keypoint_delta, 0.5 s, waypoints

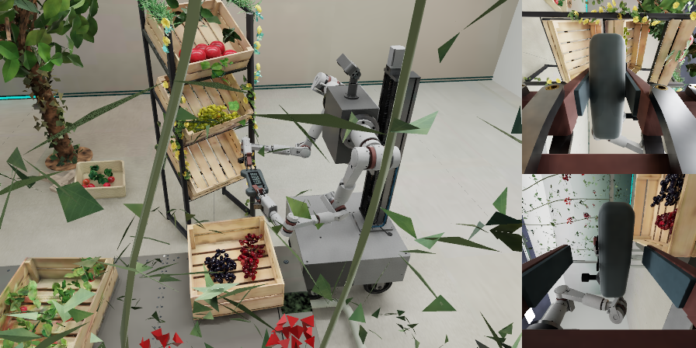R -55 1106 1636, 10 1 -100, -1 100 1, 77. L -28 1111 1484, -42 1 91, 0 -100 1, 33. Camera 1419, 0 56 83, 100 0 0

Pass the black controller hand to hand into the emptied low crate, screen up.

R503501480500496499501505500 L500500500500534500500467500
